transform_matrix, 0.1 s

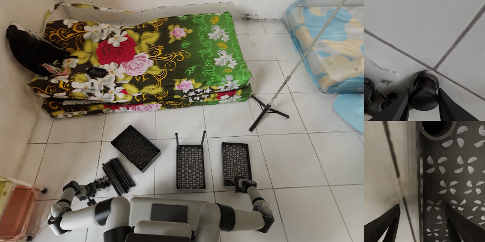R 314 -441 18, 0 0 -100, 100 0 0, 54. L 208 524 28, 0 0 -100, -64 76 0, 32. Camera 43 -50 1379, 49 1 -87, 6 -100 2
right matrix: -0.002 1.000 -0.001 0.314 1.000 0.002 -0.001 -0.441 -0.001 -0.001 -1.000 0.018; gripper: 0.054
left matrix: -0.765 -0.644 0.004 0.208 -0.644 0.765 0.004 0.524 -0.006 0.001 -1.000 0.028; gripper: 0.032

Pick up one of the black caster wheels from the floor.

right matrix: -0.002 1.000 -0.001 0.314 1.000 0.002 -0.001 -0.442 -0.001 -0.001 -1.000 0.026
left matrix: -0.765 -0.645 0.004 0.208 -0.644 0.765 0.004 0.523 -0.006 0.001 -1.000 0.036; gripper: 0.000
